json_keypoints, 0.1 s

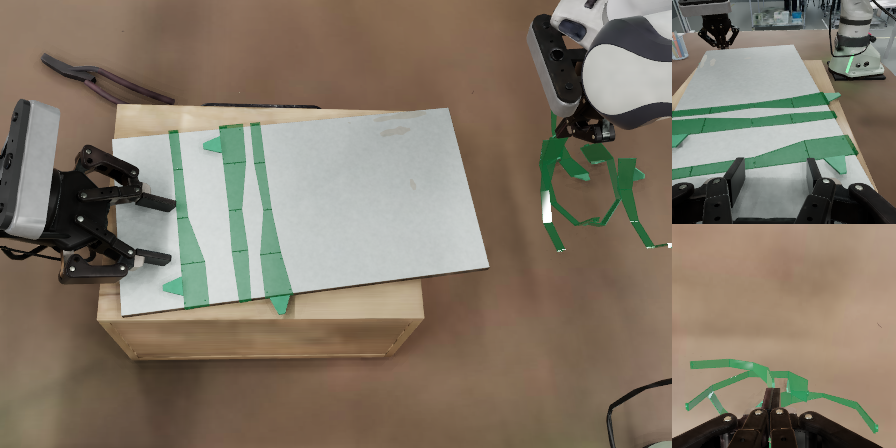R 466 -396 138, -1 -1 -100, 99 16 -2, 2. L 271 112 229, -1 -86 -50, -100 1 0, 57. Camera 0 1 917, 38 -10 -92, -2 -100 10
{"right": {"points": [468.2, -395.1, 257.8, 455.5, -397.9, 138.0, 477.5, -394.3, 137.6]}, "left": {"points": [272.0, 215.8, 289.5, 232.4, 112.5, 229.1, 309.2, 111.6, 229.2]}}

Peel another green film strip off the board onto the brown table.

{"right": {"points": [455.3, -408.3, 244.2, 444.9, -410.0, 124.3, 464.7, -407.1, 124.2]}, "left": {"points": [268.3, 219.4, 281.2, 227.7, 118.6, 217.6, 303.9, 116.9, 217.4]}}
